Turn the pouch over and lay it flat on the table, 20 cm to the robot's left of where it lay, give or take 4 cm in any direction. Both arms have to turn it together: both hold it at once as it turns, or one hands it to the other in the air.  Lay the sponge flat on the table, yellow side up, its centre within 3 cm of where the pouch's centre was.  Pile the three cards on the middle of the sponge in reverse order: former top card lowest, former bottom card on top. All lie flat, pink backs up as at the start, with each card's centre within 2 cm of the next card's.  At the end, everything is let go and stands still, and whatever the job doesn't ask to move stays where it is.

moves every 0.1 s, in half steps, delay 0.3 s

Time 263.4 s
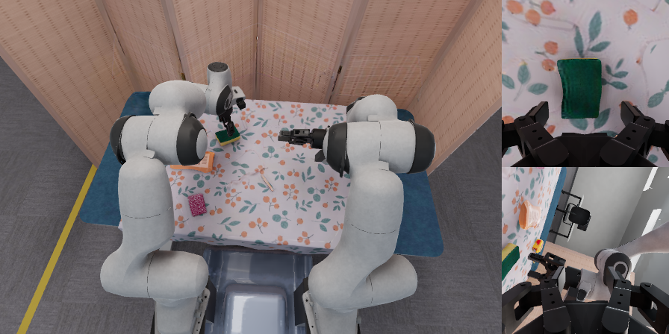C560 R529722413400496507501406467050e569632338 L475757450502600500545499411085e450638348

hold
hold
hold
hold
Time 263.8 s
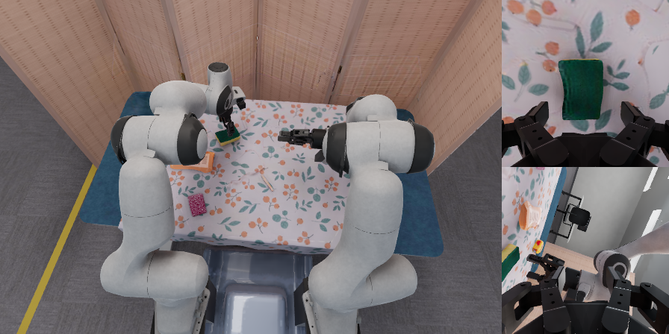C560 R529722413400497507501406467050e569632338 L475758450501600500545499411085e450639348

hold
L500504498
L498510498
L494524498
L490538499500498500500
L488548499
L488550499
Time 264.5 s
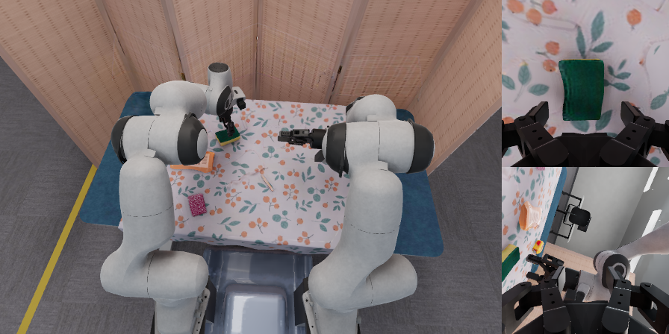C560 R528722413400497507501406467050e569632338 L475759450501600500546499411085e450639349

L490544499
L494536498
L496526500
L496520502
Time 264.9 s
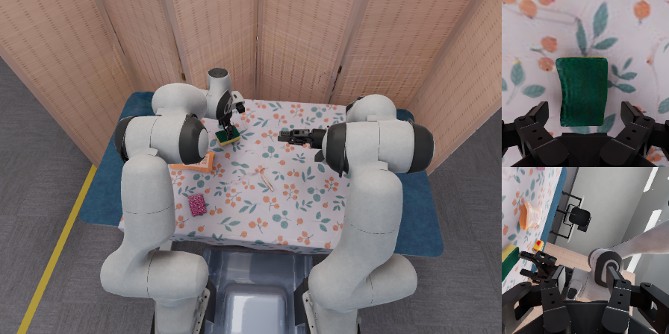C560 R528722413400497507501406467050e569632338 L474765450501600499546499411085e450642351

L496518502
L496516502
L496516502
L496516502
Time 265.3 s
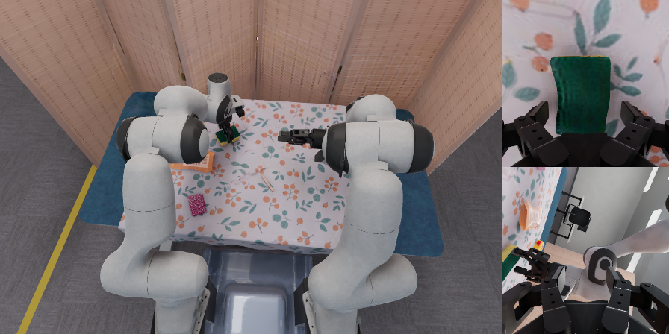C560 R528722413400497507501406467050e569632338 L474770450501600499546499411085e450644352

L496512502
L498508502
L498502504
L498500504
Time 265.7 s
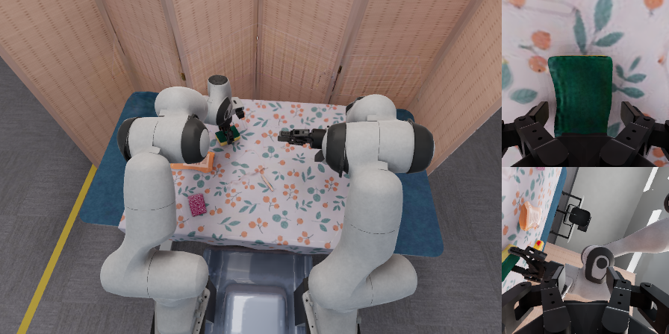C560 R528722413400497507501406467050e569632338 L473772450501600499546499411085e450645353

L498498502
hold
hold
hold
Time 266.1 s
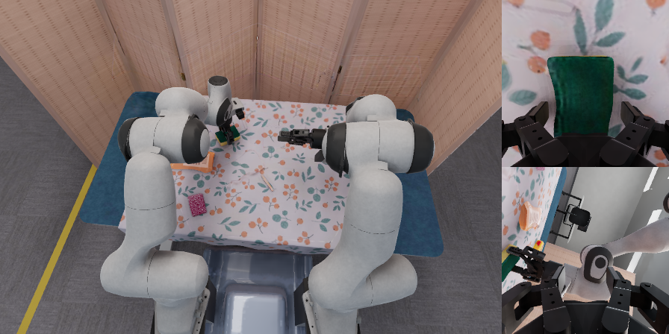C560 R528722413400497507501406467050e569632338 L474773450501600499546499411085e450646353

hold
hold
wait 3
R500500500500500500535 L500500500500498500460
R500500500500500500535 L500500500500498500460
